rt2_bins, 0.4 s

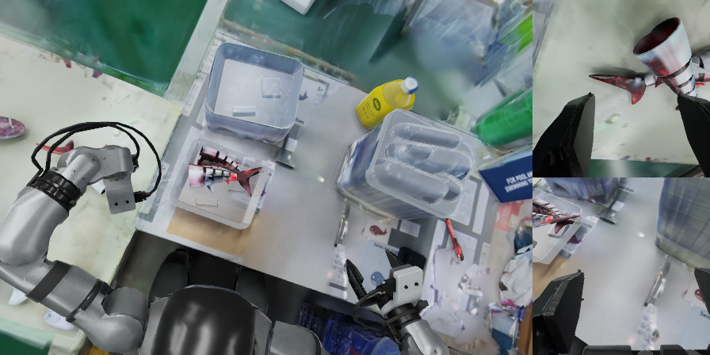R 167 -280 212, 74 33 -59, 37 -93 -5, 80. L 266 260 78, 8 26 -96, -41 89 21, 58. Camera 151 30 843, 21 -13 -97, 16 -97 16

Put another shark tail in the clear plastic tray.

0 128 128 128 128 128 128 0 126 149 130 123 133 183 70
